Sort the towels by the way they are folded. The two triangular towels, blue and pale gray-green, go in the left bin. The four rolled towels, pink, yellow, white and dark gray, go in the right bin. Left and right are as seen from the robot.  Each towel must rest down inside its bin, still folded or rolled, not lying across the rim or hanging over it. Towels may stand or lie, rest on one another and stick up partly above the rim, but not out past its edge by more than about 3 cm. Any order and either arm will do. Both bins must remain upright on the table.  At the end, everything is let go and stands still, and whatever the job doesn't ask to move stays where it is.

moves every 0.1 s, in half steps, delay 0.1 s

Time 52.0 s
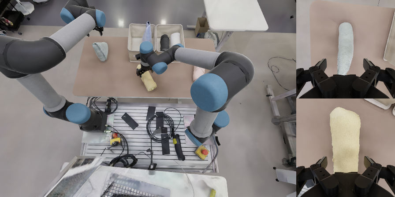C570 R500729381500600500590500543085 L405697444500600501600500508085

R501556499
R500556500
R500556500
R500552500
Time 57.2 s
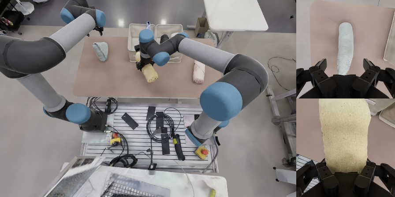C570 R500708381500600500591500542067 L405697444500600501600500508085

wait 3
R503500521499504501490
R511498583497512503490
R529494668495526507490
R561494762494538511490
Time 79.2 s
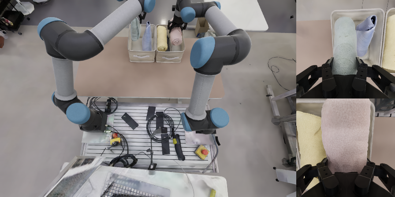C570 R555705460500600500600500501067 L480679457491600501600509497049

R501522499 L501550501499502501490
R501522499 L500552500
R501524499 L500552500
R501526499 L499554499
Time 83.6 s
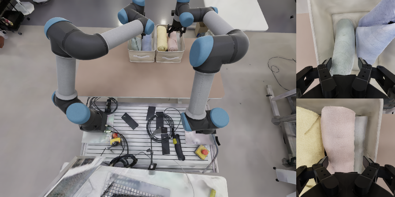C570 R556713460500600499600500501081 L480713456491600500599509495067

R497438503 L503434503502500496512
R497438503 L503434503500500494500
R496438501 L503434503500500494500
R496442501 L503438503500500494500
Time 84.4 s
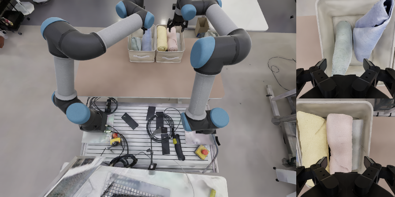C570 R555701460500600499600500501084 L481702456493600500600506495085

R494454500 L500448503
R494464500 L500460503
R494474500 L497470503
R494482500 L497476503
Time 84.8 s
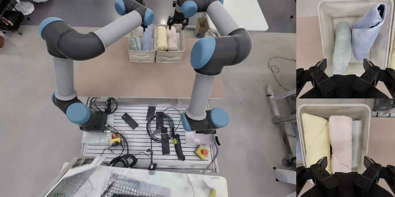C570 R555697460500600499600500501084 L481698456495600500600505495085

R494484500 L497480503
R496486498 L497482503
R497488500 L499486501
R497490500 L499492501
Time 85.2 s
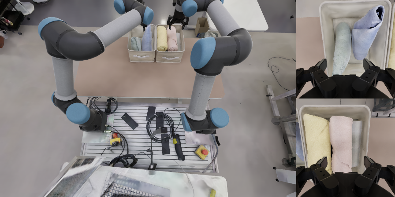C570 R555696460500600499600500501084 L481695457496600500600504496085

R500494500
R500498500
L501504499
L501504499
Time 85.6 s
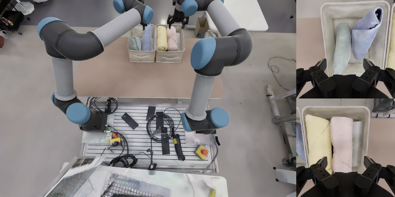C570 R554695460500600500600500501084 L481694457496600501600504496085

L501504499
L501504499
L501504499
L501504499
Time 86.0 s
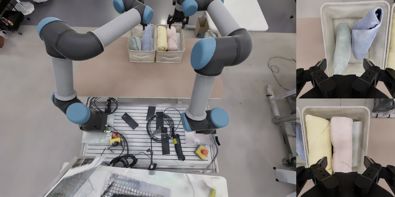C570 R555694460500600500600500501084 L481694457496600501600504496085

L501504499
L501504499
L501504499
hold
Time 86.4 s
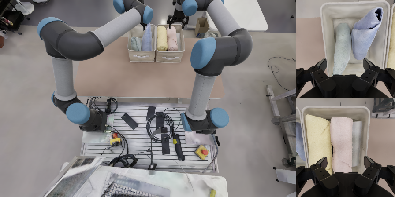C570 R555694460500600500600500501084 L481694457496600500600504496085

hold
hold
hold
hold
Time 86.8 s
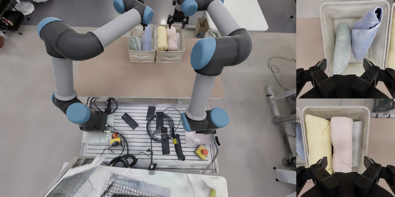C570 R555695460500600500600500501084 L481694457496600500600504496085

done
